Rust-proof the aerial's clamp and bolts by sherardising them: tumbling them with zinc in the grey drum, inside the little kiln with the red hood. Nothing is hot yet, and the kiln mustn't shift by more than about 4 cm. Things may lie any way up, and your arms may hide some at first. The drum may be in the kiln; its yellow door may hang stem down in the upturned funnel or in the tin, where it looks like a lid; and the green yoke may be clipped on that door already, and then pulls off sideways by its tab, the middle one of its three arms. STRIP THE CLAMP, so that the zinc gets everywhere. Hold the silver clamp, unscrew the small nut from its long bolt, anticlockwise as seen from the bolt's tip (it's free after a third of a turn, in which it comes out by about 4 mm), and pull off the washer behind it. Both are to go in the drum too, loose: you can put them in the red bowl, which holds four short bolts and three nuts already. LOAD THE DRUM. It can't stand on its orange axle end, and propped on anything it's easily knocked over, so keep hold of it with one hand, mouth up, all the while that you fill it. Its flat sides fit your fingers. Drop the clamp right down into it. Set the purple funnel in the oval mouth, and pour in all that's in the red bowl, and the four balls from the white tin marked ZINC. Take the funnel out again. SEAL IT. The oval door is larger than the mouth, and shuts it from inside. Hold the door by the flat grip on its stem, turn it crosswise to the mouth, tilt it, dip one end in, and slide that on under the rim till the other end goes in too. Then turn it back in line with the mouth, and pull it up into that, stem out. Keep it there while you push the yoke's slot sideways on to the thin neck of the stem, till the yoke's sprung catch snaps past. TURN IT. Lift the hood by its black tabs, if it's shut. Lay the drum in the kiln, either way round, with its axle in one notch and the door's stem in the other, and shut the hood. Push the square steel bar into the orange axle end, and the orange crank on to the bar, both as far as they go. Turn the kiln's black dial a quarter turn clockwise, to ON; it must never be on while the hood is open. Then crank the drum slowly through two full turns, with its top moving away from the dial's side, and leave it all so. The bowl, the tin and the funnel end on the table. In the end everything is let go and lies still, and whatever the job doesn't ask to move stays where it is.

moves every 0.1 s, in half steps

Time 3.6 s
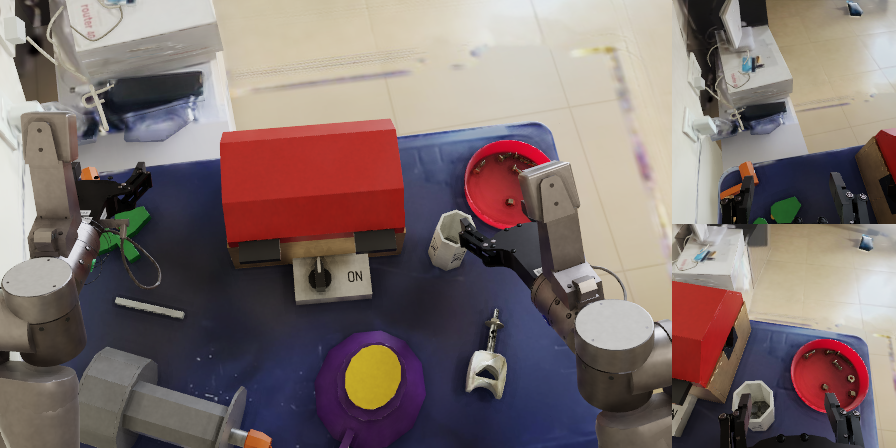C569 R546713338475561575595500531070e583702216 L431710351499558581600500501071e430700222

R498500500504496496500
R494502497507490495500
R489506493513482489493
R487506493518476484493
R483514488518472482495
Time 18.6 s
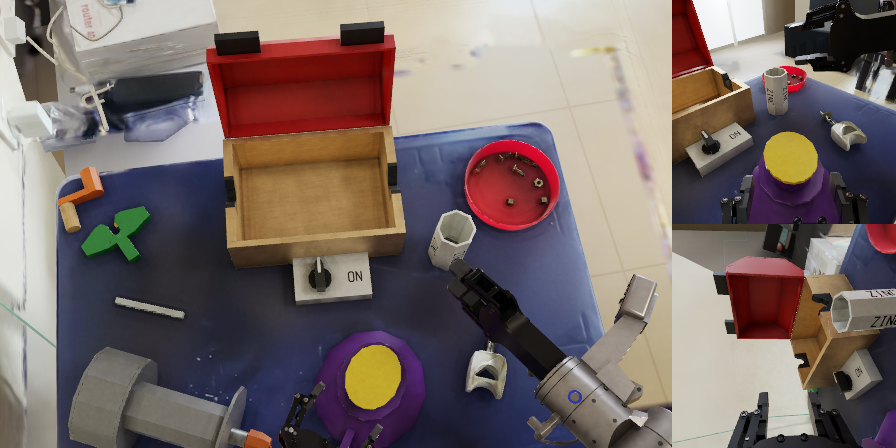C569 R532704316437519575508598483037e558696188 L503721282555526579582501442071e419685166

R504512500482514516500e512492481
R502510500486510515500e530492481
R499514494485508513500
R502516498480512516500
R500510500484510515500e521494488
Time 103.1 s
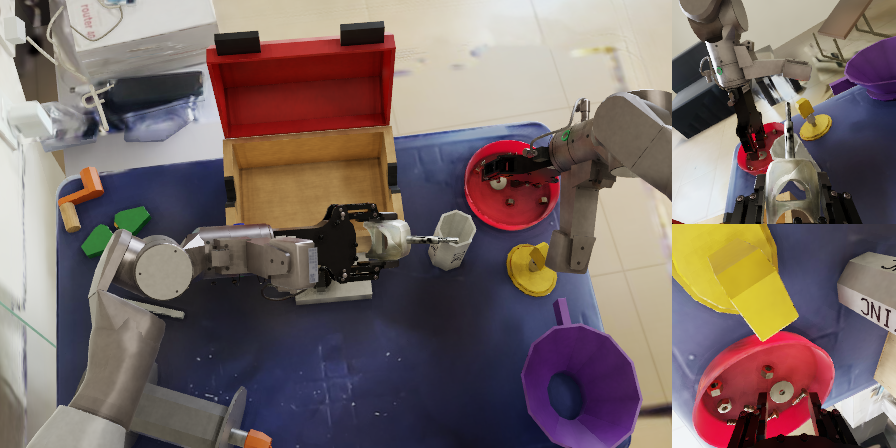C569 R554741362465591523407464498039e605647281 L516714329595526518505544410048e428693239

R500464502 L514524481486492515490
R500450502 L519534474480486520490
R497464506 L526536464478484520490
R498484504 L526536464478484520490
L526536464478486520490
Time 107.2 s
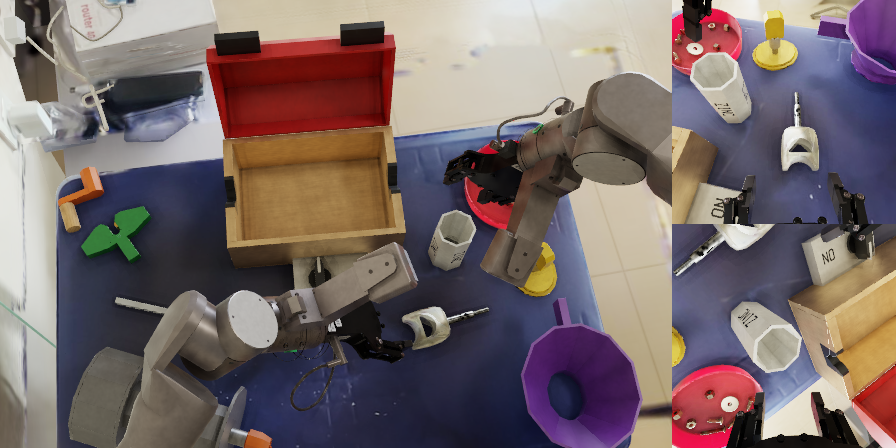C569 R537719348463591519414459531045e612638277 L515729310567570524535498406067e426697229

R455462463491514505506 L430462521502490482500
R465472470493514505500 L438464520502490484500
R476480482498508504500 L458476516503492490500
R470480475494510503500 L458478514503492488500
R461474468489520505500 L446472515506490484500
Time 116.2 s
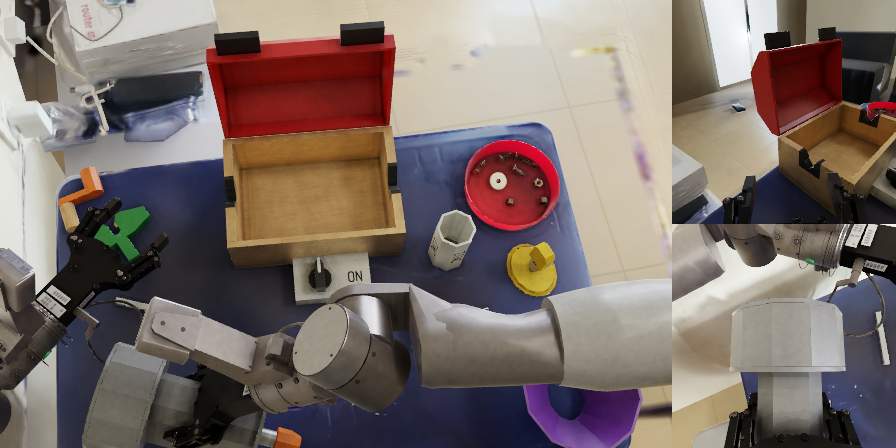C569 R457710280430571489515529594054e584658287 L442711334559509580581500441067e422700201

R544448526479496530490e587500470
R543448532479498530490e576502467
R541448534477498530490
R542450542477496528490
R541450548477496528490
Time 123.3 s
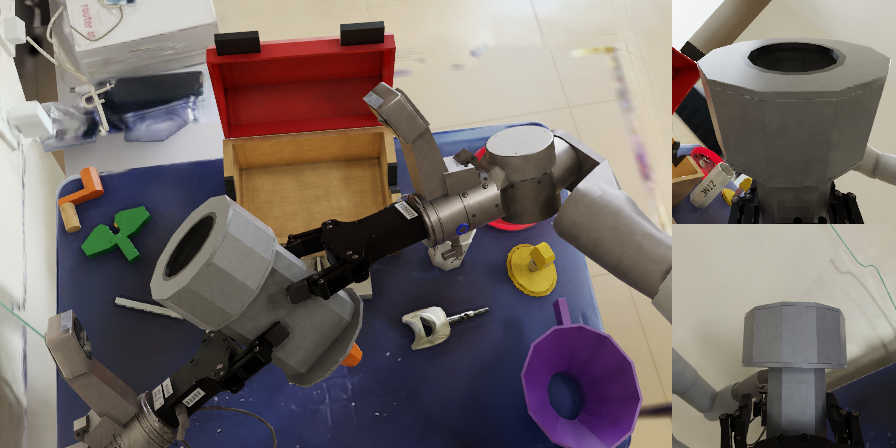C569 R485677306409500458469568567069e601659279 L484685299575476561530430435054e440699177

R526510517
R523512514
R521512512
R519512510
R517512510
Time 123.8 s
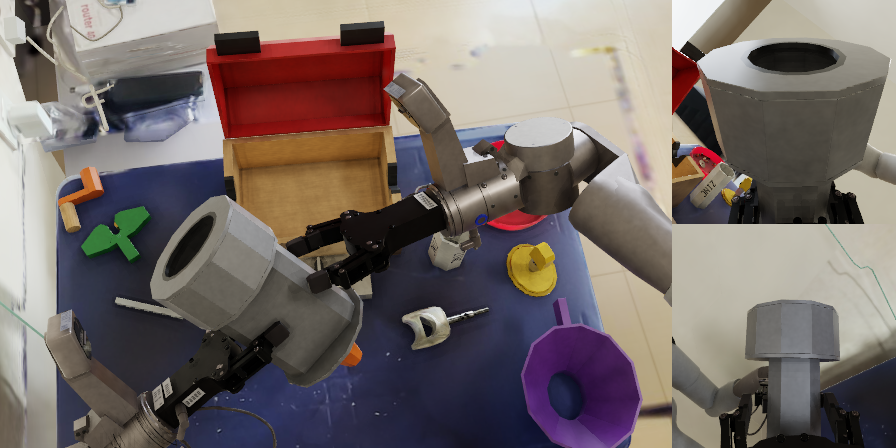C569 R490677309409500458469567567069e603658278 L484685299575475561530430435054e440699177

R517512510
R517512508
R512512505
R508512505
R506512503
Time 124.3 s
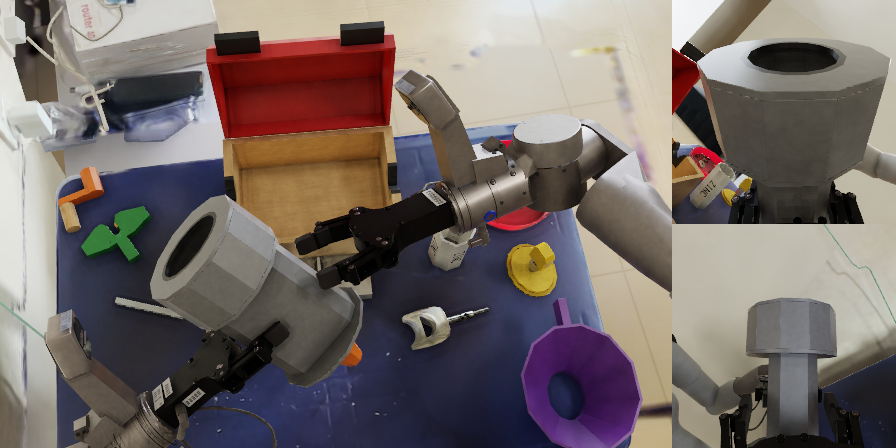C569 R492677310409500458469567567069e604658278 L484685299575475561530430435054e440699177

R504512502
R504512502
R504512502
R504512502
R504512502
R504508502
R502504500
hold
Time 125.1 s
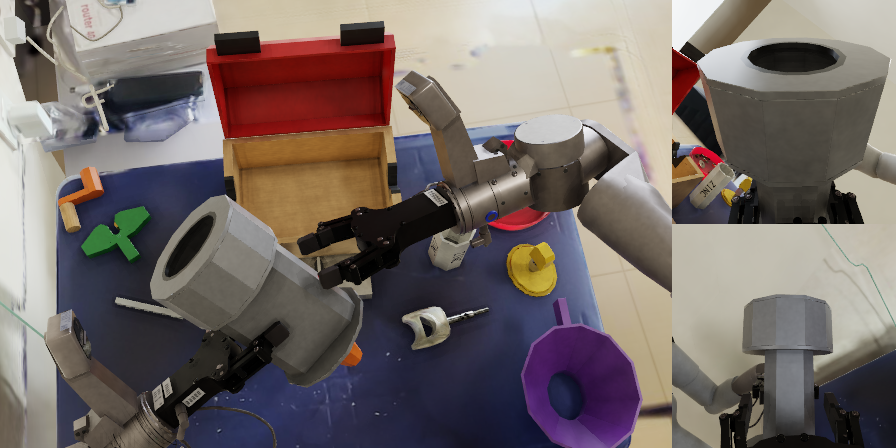C569 R492678310409501459470568567069e604658278 L484685299575475561530430435054e440699177

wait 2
L498506498501498506490
L496512496503496510490
L491528489504492520490
L485540484505488529490
R511512495506498497495 L483542486507486533490
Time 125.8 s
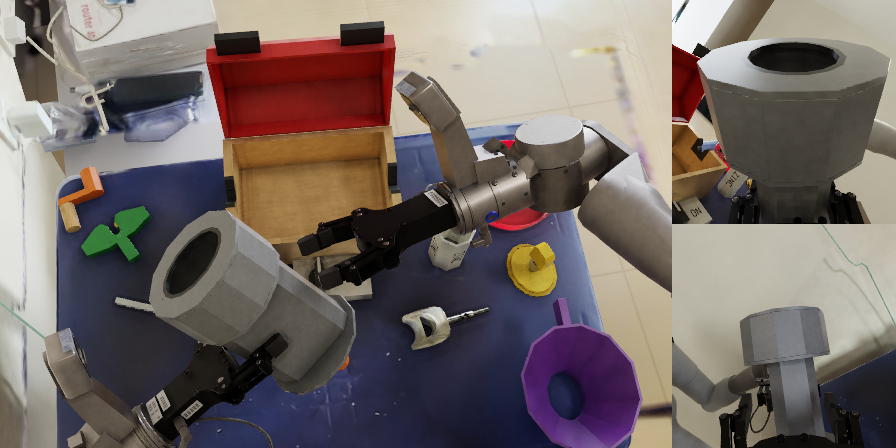C569 R492679310409502458471568568069e604657278 L482691297574485565545440434054e438696173

R521522492511496495495 L483542488507486533490
R535532487517496490492 L485538492505488529490
R546542482523494486495 L484536498503490526490
R540532486519496490500 L488526501504492520490
R537532490517496490495 L485528507506490523490
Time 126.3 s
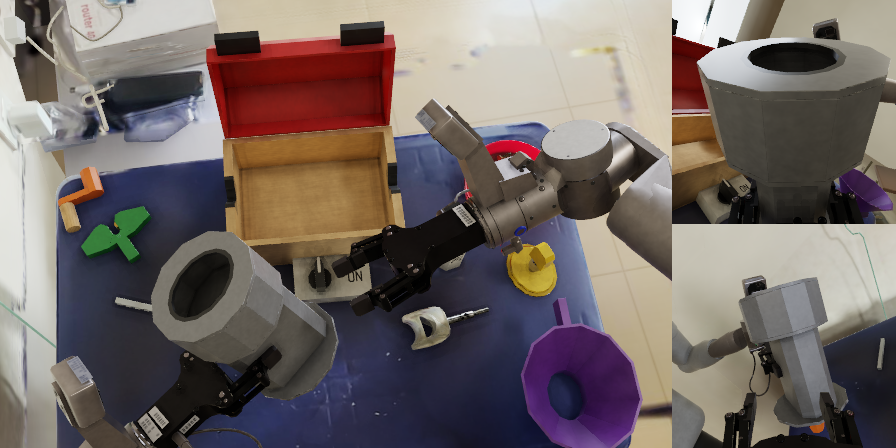C569 R501687306411516456473560575061e609655275 L479698297570497571563455436054e437693168

R543542488521494488495 L481538512507488531490
R545542490521494488492 L480540518507488533490
R541540492521494488494 L480540522507486531490
R543540496521494488492 L479538532507486531490
R544540498521494486494 L478540538507488531490
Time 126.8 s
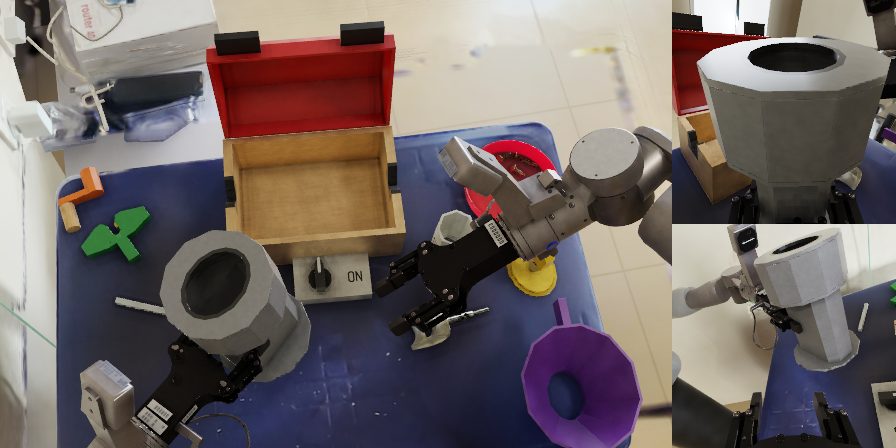C569 R513700304418537457475546586049e615652271 L473709303559512580581483443054e436694168

R542540500521494486492 L476536544509488531490
R540538502521494488494 L476538544507486531490
R540540504521494488492 L485522525504492519490
R542542506521494488494 L497504508
R541542510521494488492
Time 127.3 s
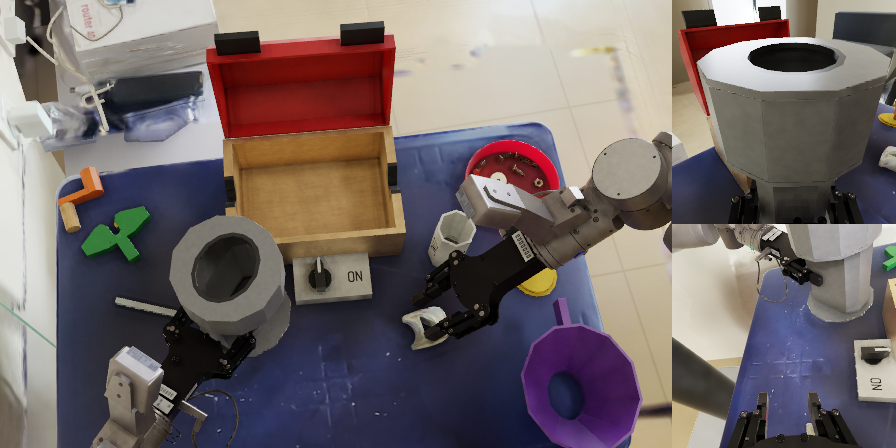C569 R524712305426554461475531592037e618649269 L470715310551518584586499448054e436696172

R541542512521494486494e511480495
R543544514523494486494e511480495 L498504500
R546546519526494484500 L498504500
R546546523526494484500
R538542522523494488500 L498502502
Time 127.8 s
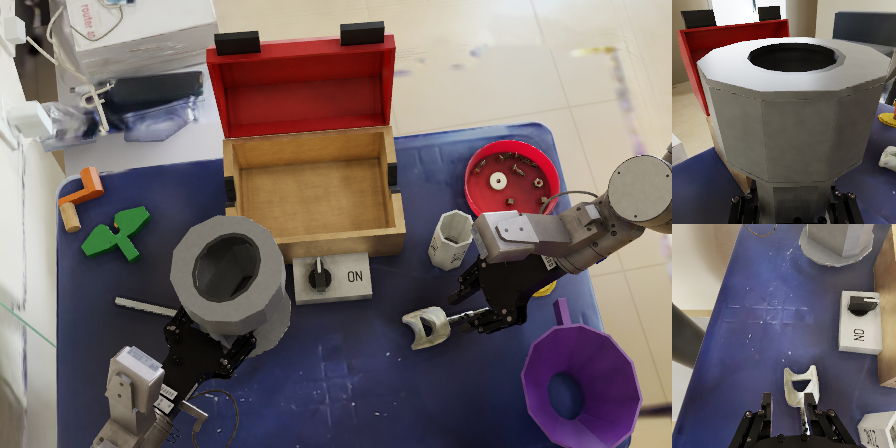C569 R535724310436572472472513595030e621646267 L470715310551518584586500448054e436696172

R532534519519494490500 L498502502
R517518510509498495500 L498502500
R513514511506498497500
R517518516509498495500
R517520514509498493500
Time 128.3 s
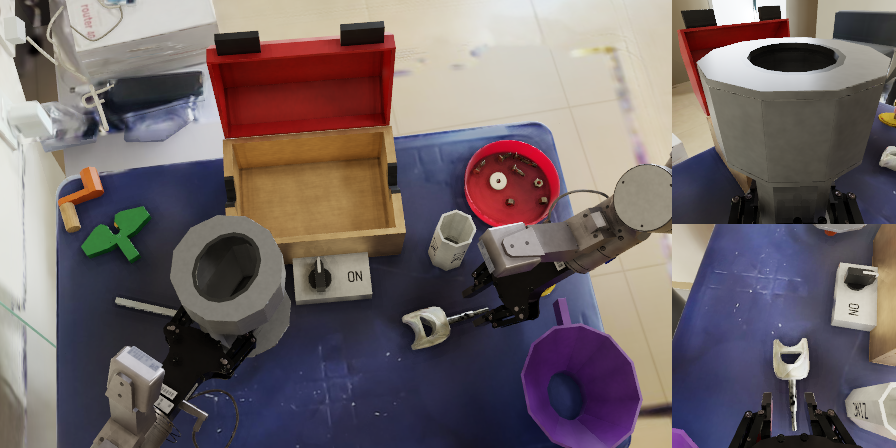C569 R541730313441578477470505595030e621646266 L470715310551518584586500448054e436696172

R511516509509498495500
R509510509506498497500
R510508505504498498500
R509510507504498496500
R511512509504500496500e500490504
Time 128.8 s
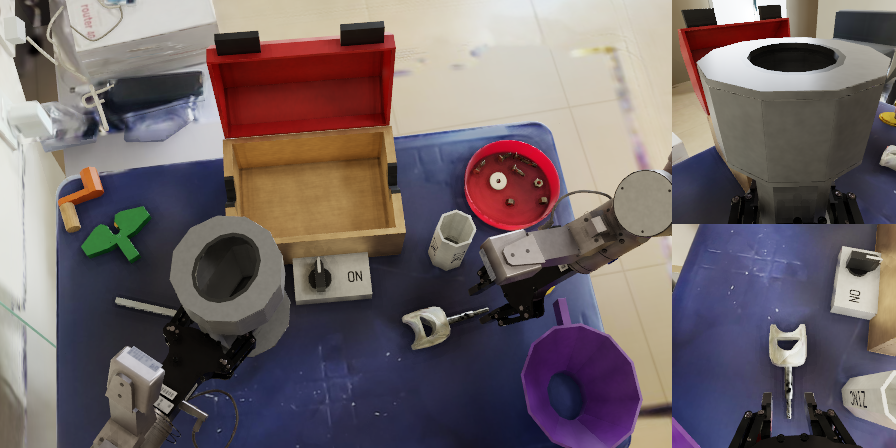C569 R543733315444581481469501595030e621646266 L470715310551518584586500448054e436696172

R509510509506500497500
R505504507
hold
hold
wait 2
R494506499500498502500
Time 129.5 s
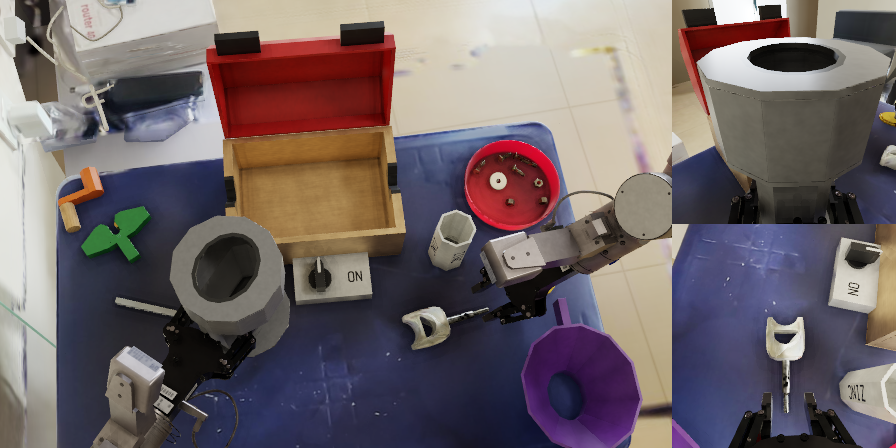C569 R544734316445582483469499595030e621645267 L470715310551518584586500448054e436696172

R488514499
R482526494498500502500
R479530492
R483528490496498502500
R488516495
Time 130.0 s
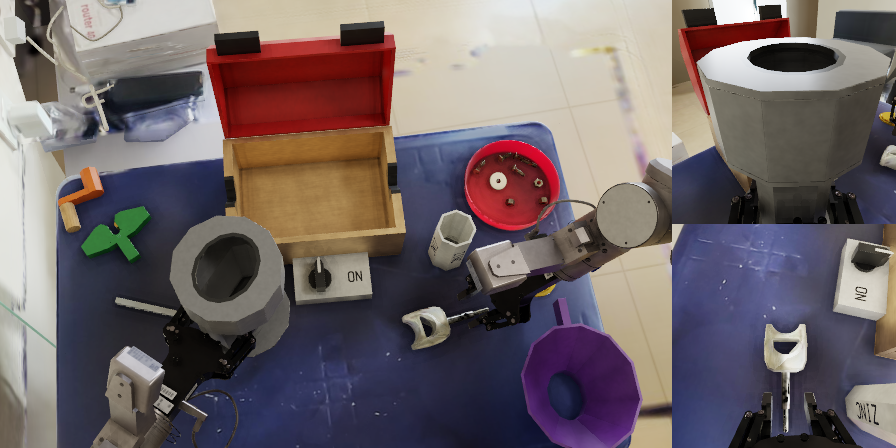C569 R540740315444581481468500595030e618648269 L470715310551518584586500448054e436696172

R490514497
R490514495
R491514493
R490514495
R490514497
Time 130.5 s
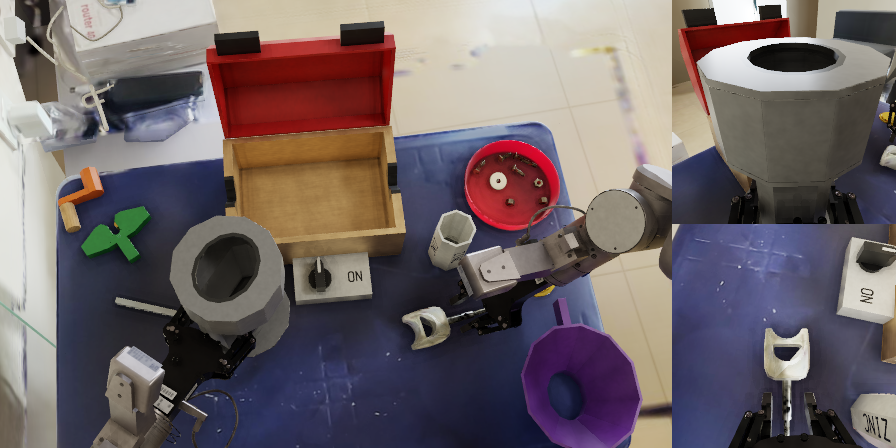C569 R538742314444580481468500595030e617649270 L470715310551518584586500448054e436696172

R490514497
R492512497
R496506498500500498470
R498504498500500498470
R498500498500500500483
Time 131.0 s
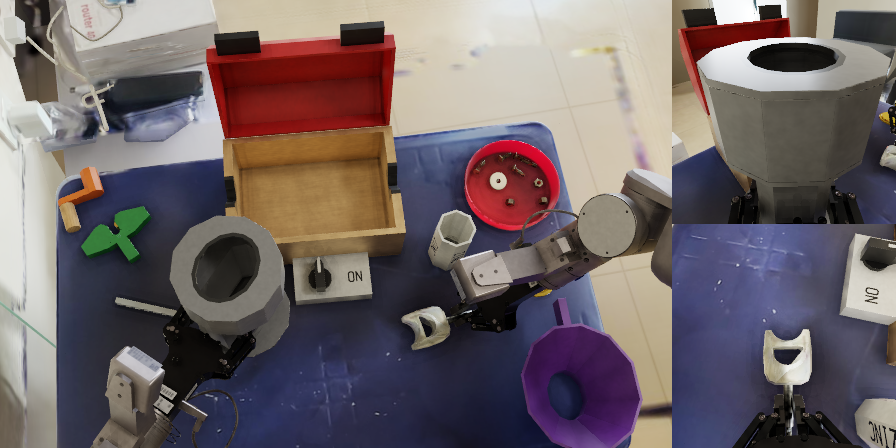C569 R537744314444581481468500595009e617650270 L470715310551518584586500448054e436696172

R498500500500500500492
R498500500500500500492
R500500500500500500492
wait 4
R500488500
R500476500
R490446501508494501492
R478422504516488500492
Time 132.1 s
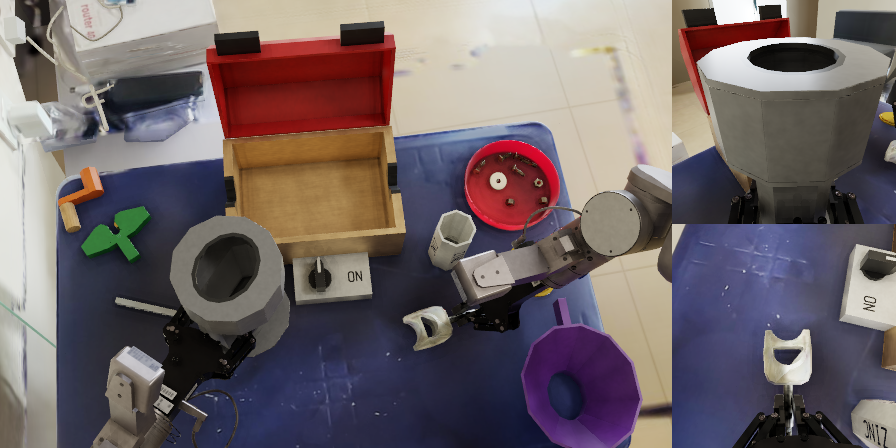C569 R537738313446582482465498594009e618647269 L470715310551518584586500448054e436696172

R465410505524480500492
R461410504528476499492
R462414502530476499492
R462416502530476499492
R464420502528476499492
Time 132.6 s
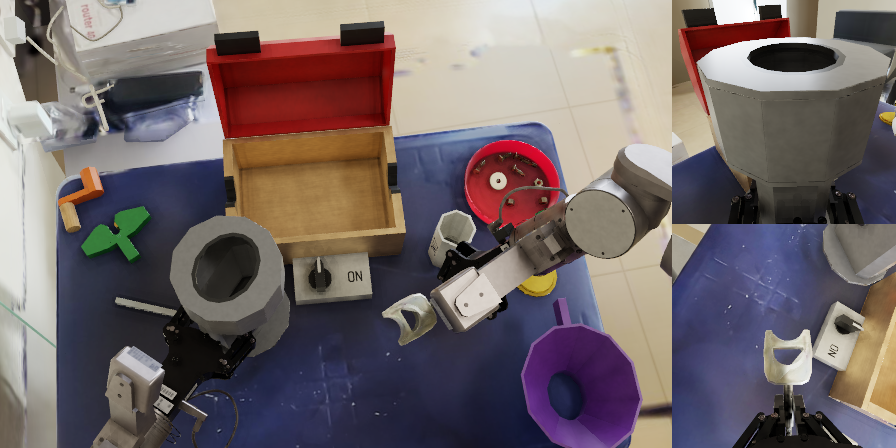C569 R528718313451587492446477581009e621640268 L470715310551518584586500448054e436696172

R462422502530476499492e500490500
R462428502530476499492e500492502
R460430498528476499492
R462434500528476499492
R458434500530476499492
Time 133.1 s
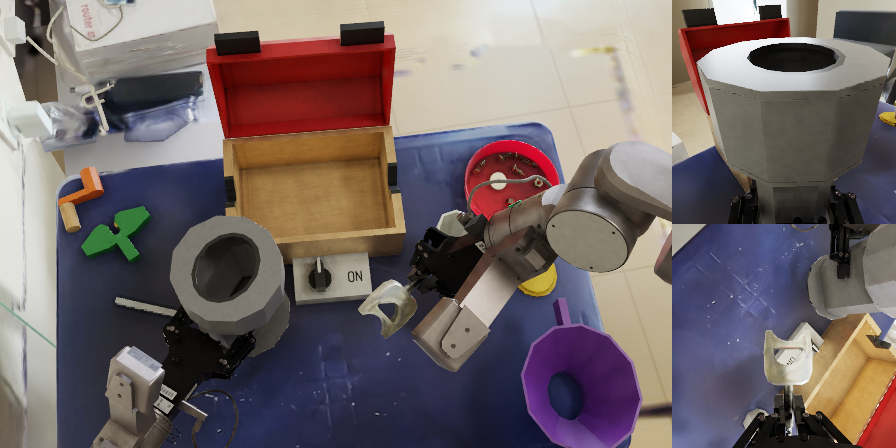C569 R519701313454588505430460560009e620636269 L470715310551518584586500448054e436696172

R460438500530474497492
R460438498530474499492
R460440500530476499492
R460444498528476497492
R460448498528474497492
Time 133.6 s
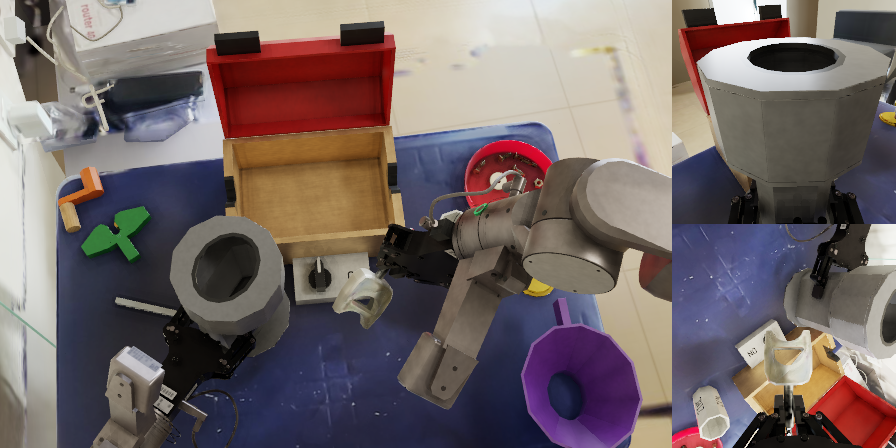C569 R510688313454587518419450531009e617632273 L470715310551518584586500448054e436696172

R460448498530474499492
R460452498530476499492
R460454498528476499492
R460458496528476497492
R460458498530476497492
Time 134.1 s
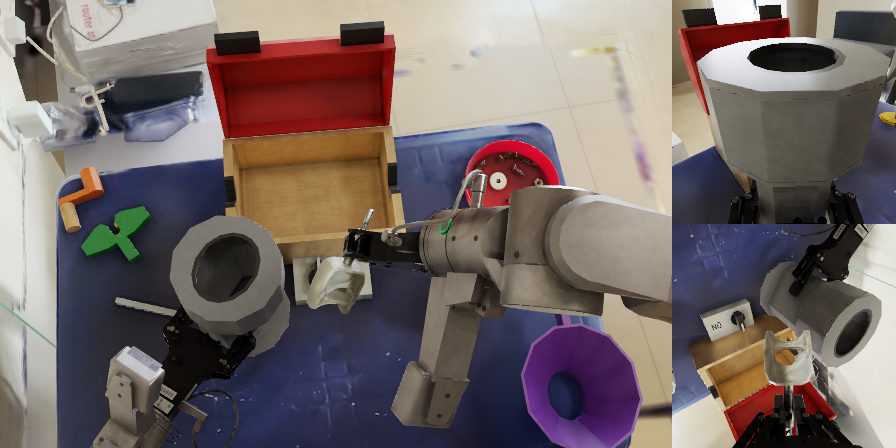C569 R501677313451582531414449499009e613628276 L470715310551518584586500448054e436696172

R458462496528474499492
R460464496528474499492
R462468496528476497492
R460468496528476497492
R460472496528476499492
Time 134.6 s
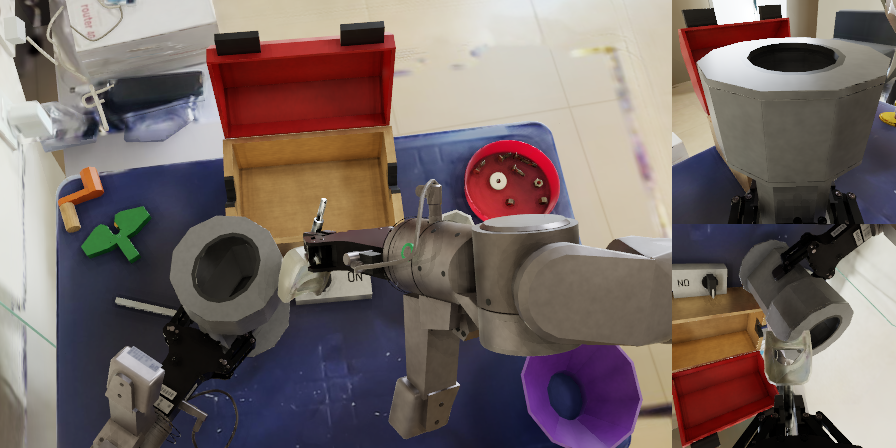C569 R492669313445574540417456467009e609625280 L470715310551518584586500448054e436696172

R460476496528476499492
R462482494528476497492
R462482494528476497492
R462486494528476497492
R462488494528476497492
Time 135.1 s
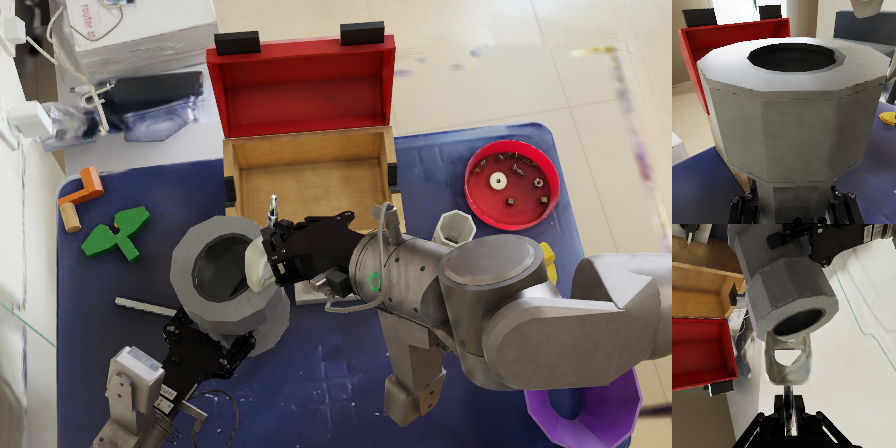C569 R483664313438563546426471439009e605624282 L470715310551518584586500448054e436696172

R463494492526476497492
R462496494526476497492
R478500496514486497492
R482502496512488497492
R478500500518484498492
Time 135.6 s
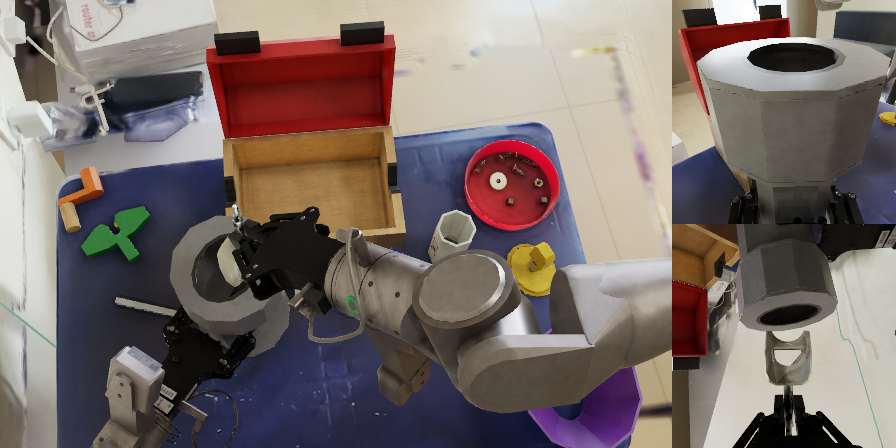C569 R476663312431556547437487423009e602623284 L470715310551518584586500448054e436696172

R478502498516486498492
R488502499508494499492
R488502499506494501492
R484502500510492499492
R484504500510490499492
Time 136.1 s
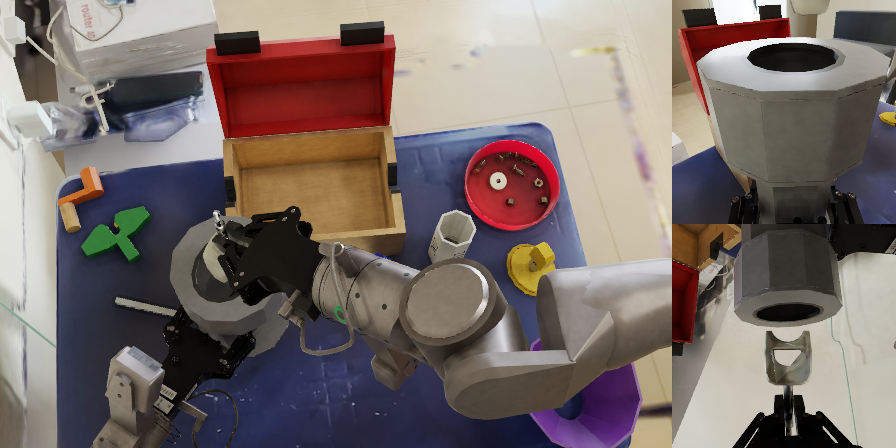C569 R472664312428552546444495417009e600624285 L470715310551518584586500448054e436696172

R484502498510490499492
R486502501510492499492
R490500499506494499492
hold
hold
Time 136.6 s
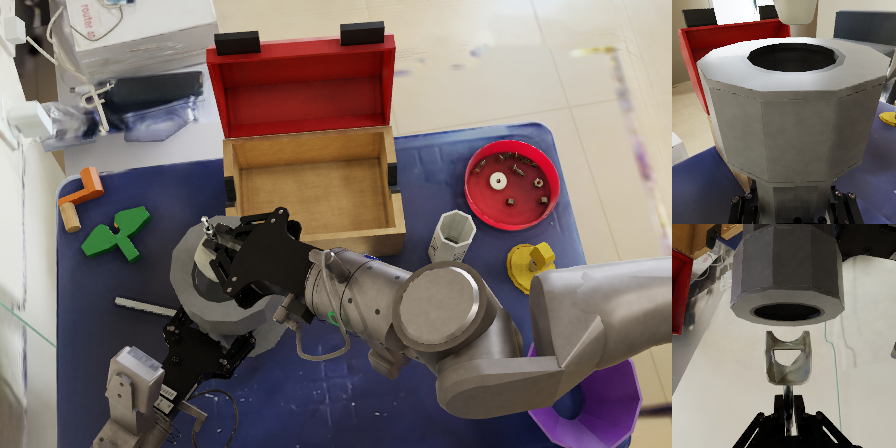C569 R470664312426550545448501415009e599624286 L470715310551518584586500448054e436696172

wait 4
R500506500498502500492
R500512500496504498492
R502530500496504496492
R502544498
R502550498
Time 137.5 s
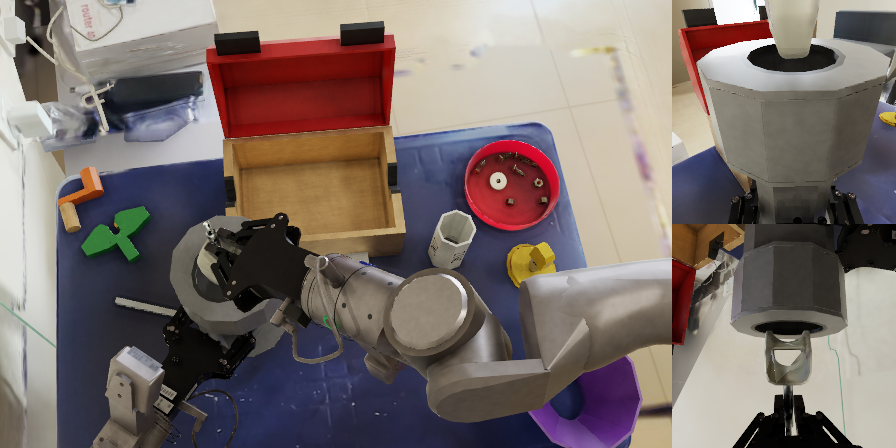C569 R470670312428552546446501416009e598625287 L470715310551518584586500448054e436696172

R500546498
R500538496
R500522498
R500518498
R500518498
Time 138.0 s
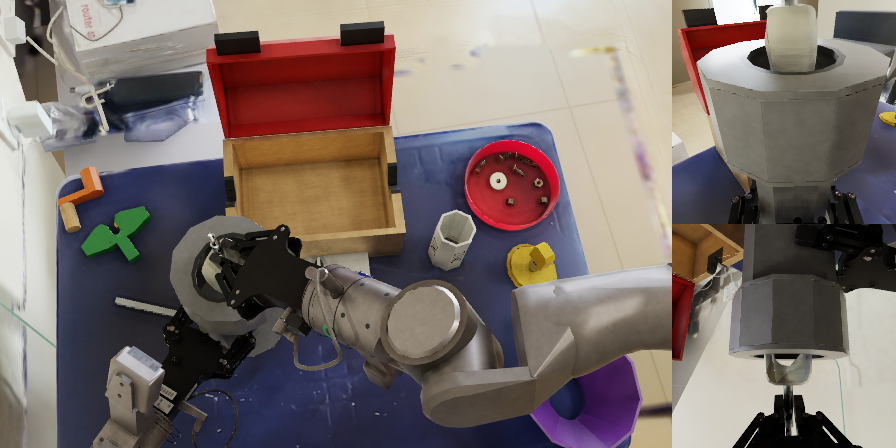C569 R470676312428552546446501416009e597629287 L470715310551518584586500448054e436696172

R500522498
R500518498
R500518498
R500518498
R500516498
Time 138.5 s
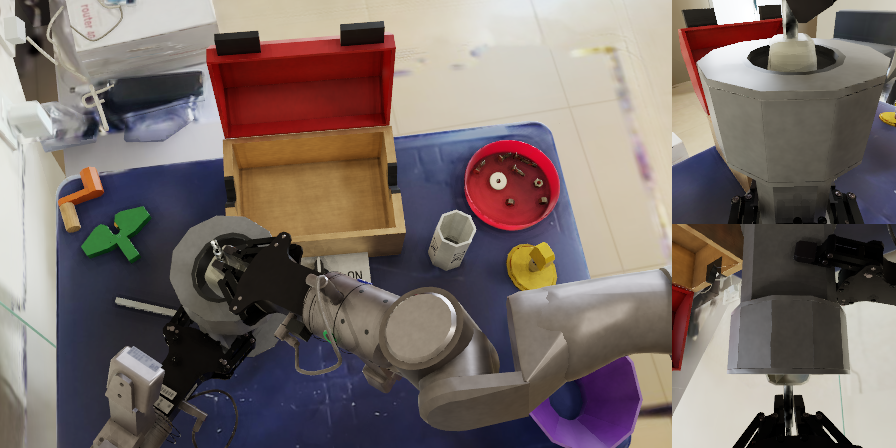C569 R470680312428552546446501416009e597630287 L470715310551518584586500448054e436696172

R500508498498500498522
R500504498498500498522
R500500500500500500516e502508498
Re502510498
R502504500 L502492502
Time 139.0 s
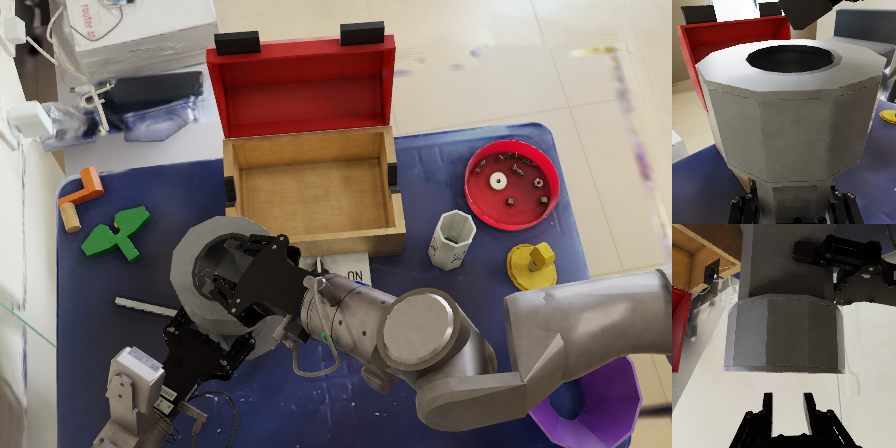C569 R470681311428553545447500415029e596631288 L470716310551519584586500448054e436696172

R504504502 L500496502
R504502502
R504502502
R504502500
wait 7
R507488495
R515476491
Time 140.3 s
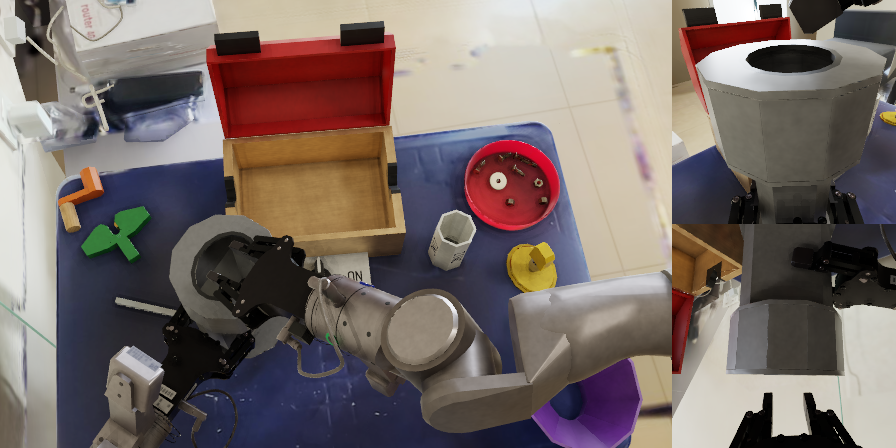C569 R471680311429553545446500416029e599631286 L470715310551518584586500449054e436696172

R541460494496500500500
R564454498492502499500
R571470517490504501500
R568496527488502501500
R569510531486504499500
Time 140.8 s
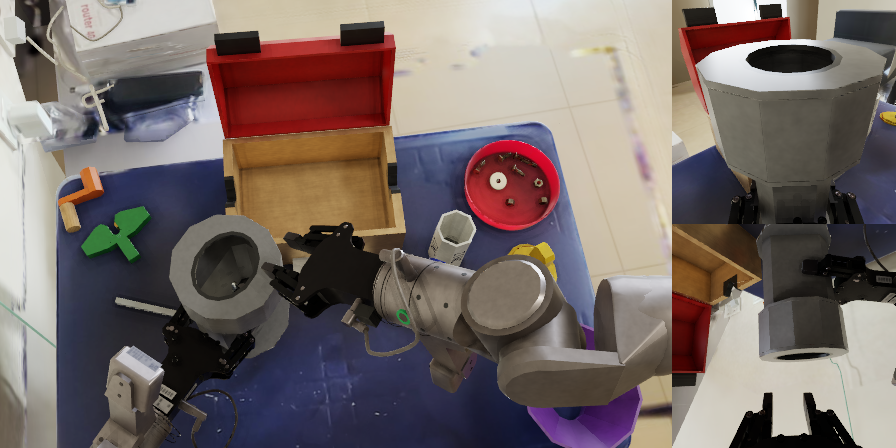C569 R486675312429558540446492416029e612628277 L470715310551518584586500449054e436696172

R546508525492506499500
R544510518492504499500
R559516516486502499500
R570518525486506499500
R568518523486506499500
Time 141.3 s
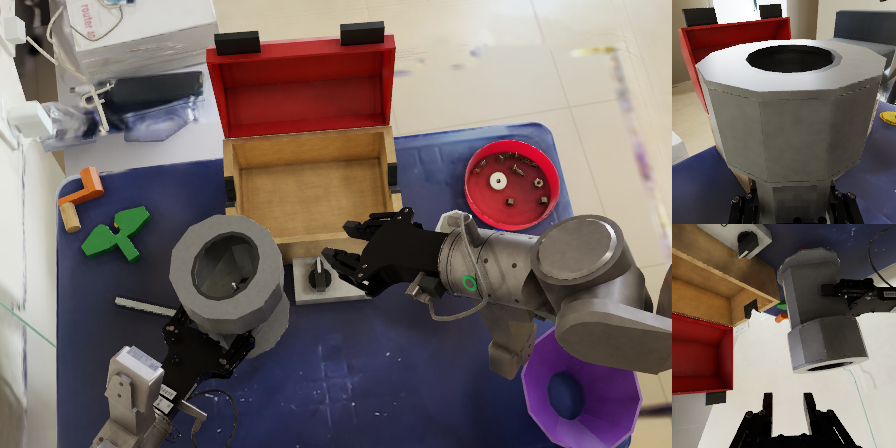C569 R500678316431563535444483419029e622629267 L470715310551518584586500449054e436696172

R571520517486504499500
R571520517486504499500e530516457
R571522513486504499500
R569524511486504499500
R571524509484506498500
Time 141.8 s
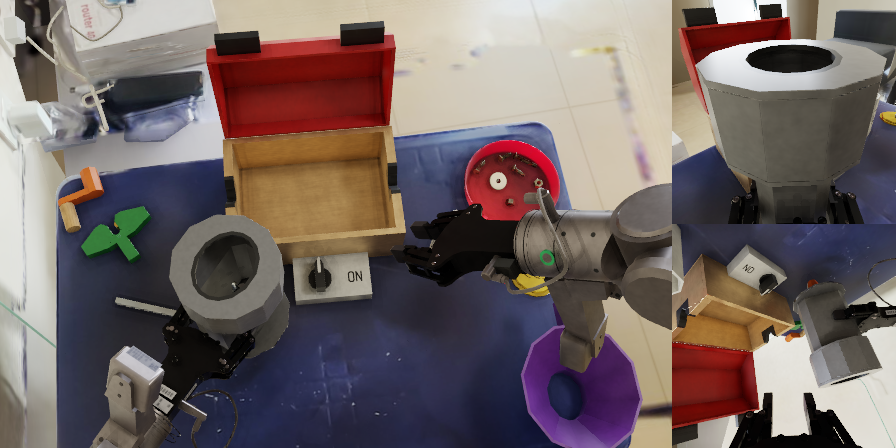C569 R518684318432568527443474422029e629632257 L470715310551518584586500448054e436696172

R545516509490504499500
R546518505492504499500
R559526498486502499500
R570530501484504498500
R568528501486506499495
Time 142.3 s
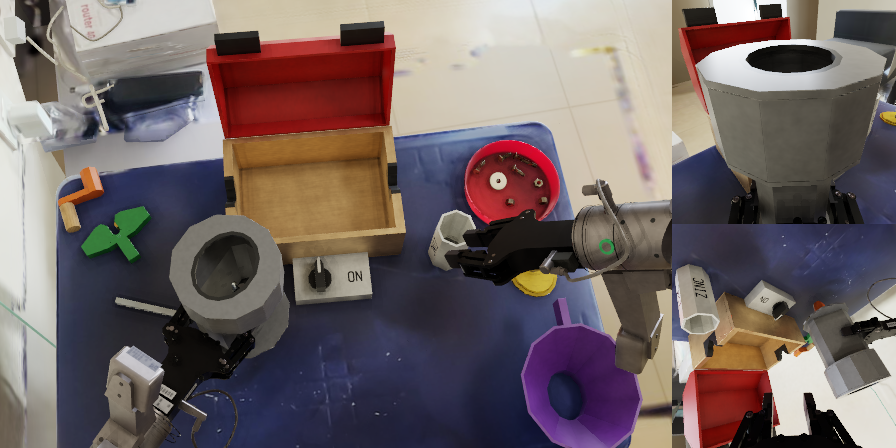C569 R532689317433571521441466427028e632633250 L470715310551518584586500448054e436696172

R569532497486506499495
R569532493486504499500
R569532491484504498500
R567532491484504498500
R567534489486504499500
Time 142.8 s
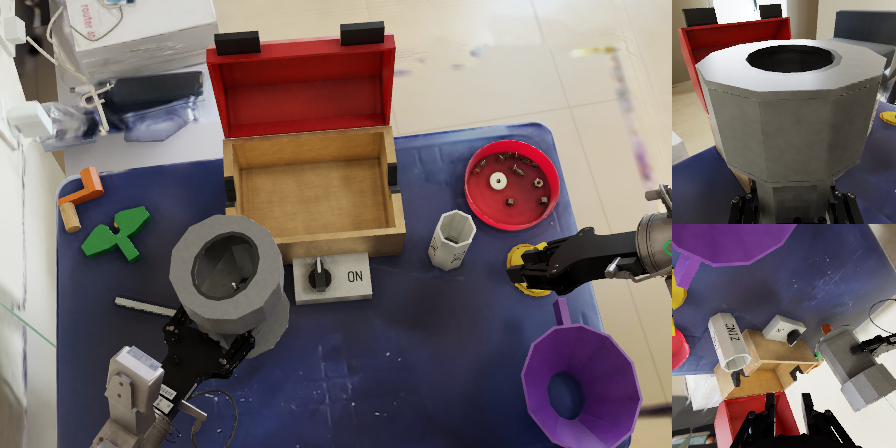C569 R549696315434574513439457433025e635634242 L470715310551518584586500448054e436696172

R543522494492504499500
R543524492492504497500
R554530483488502499500
R566536482484504498500
R543522490490502499500
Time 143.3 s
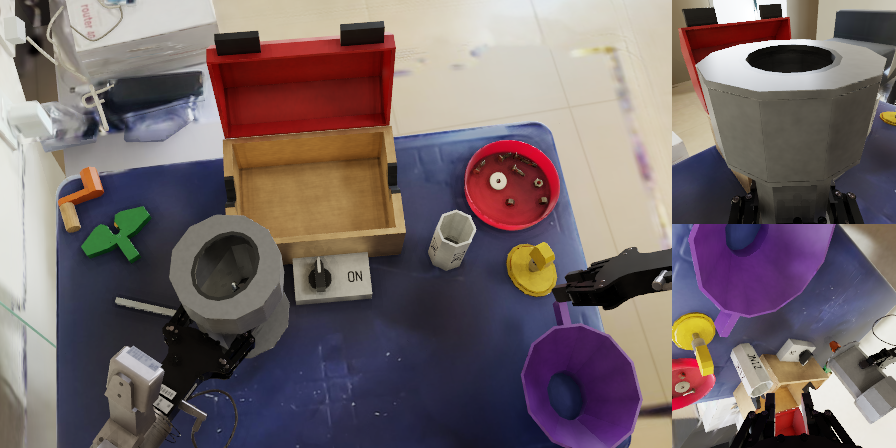C569 R561703311435576507437452438025e636634238 L470715310551518584586500448054e436696172

R541522488492502499500
R552530481490502499500
R564538478486504499500
R539524488490504499500
R540524486492504497500
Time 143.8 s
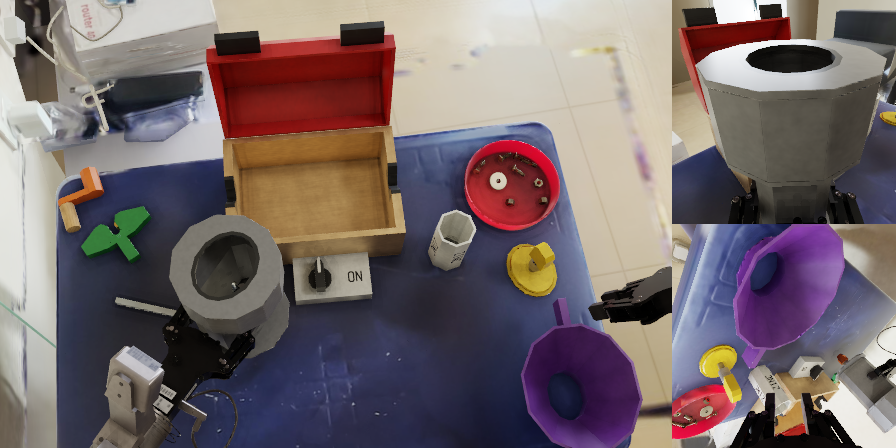C569 R572709307436577502436448443025e637635235 L470715310551518584586500448054e436696172

R551530477490502499500
R559536474488502499500
R540524482492502499500
R529520487494502499500
R530520485492502499500
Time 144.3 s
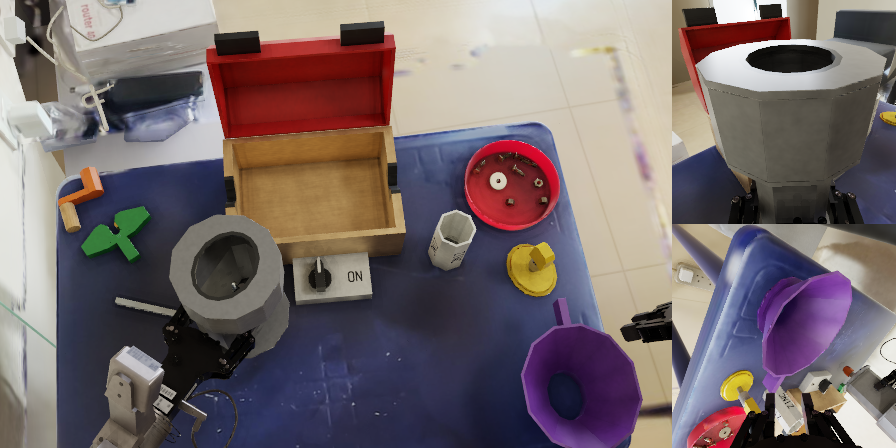C569 R583714303436577497435444448025e637635233 L470715310551518584586500448054e436696172

R530520485492502499500
R523516488
R519514490496502498500
R517512490
R515510491496500500500
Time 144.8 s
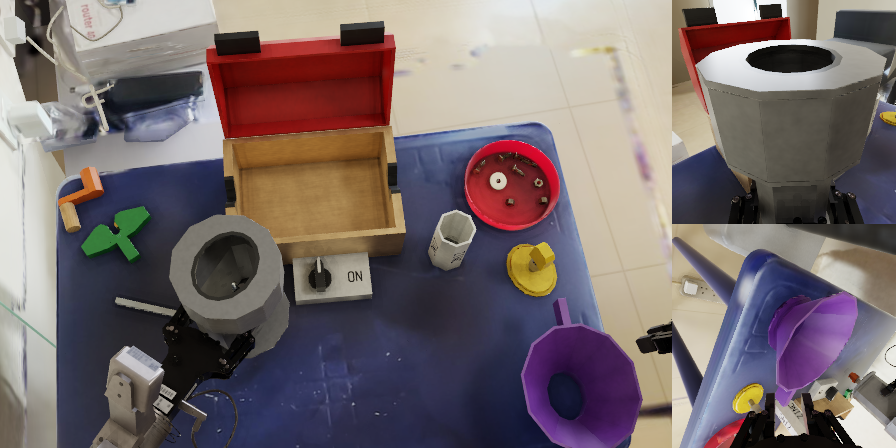C569 R587718300437577495434443450025e637635233 L470715310551518584586500448054e436696172

R515510491
R513510493
R513508493496500500500
R509506495
R504504498
